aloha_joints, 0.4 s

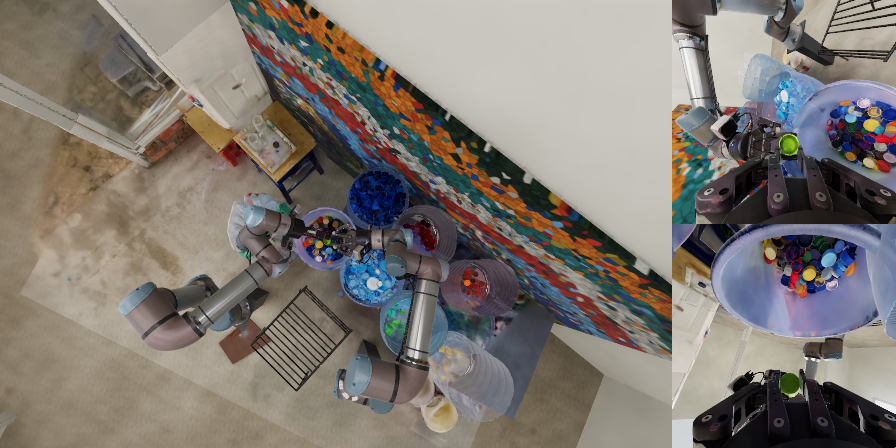R joints 101 -63 73 -59 -22 -145, 506 101 351, -42 87 -27, -85 -48 -20, 31. L joints 67 -89 111 -150 -133 -49, 510 123 366, 16 -80 -57, -12 56 -82, 29. Camera 476 56 1569, 8 4 -100, 43 -90 0
[1.175, -1.548, 1.933, -2.616, -2.318, -0.854, 0.33, 1.765, -1.098, 1.270, -1.026, -0.381, -2.529, 0.36]

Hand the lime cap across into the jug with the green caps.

[1.179, -1.551, 1.935, -2.617, -2.323, -0.851, 0.60, 1.768, -1.100, 1.271, -1.027, -0.377, -2.528, 0.00]
